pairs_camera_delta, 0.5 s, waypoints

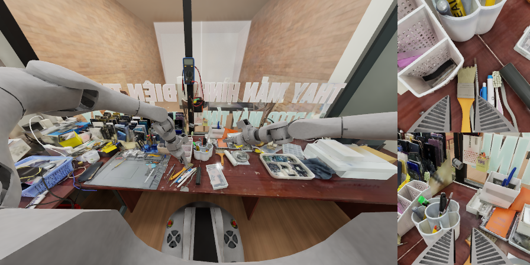R 183 50 745, -42 16 89, 85 -26 45, 25. L -103 206 755, 18 72 67, 76 33 -56, 37. Base. Camera 618, 0 -86 -50

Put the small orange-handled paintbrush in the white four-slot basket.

R: position x=+17 y=-1 z=-4 rotation rx=+0.0 ry=-0.1 rz=-0.1 grip=+1 | L: position x=+5 y=+6 z=+5 | base forward=-1 left=+0 turn_left=-0.1
